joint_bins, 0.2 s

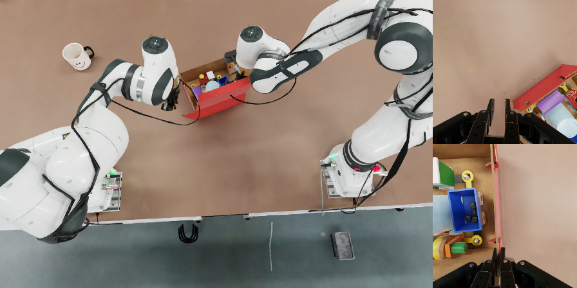R joints 15 18 35 -133 -17 146 46, 326 -119 81, -1 0 -100, 31 -95 0, 6. L joints 18 -44 -77 -144 -50 118 -91, 226 166 180, -1 2 -100, 93 -36 -1, 20. Camera -255 16 1139, 31 0 -95, -6 -100 -1

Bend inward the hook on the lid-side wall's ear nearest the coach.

128 128 128 128 128 128 128 0 136 134 114 126 125 139 127 57
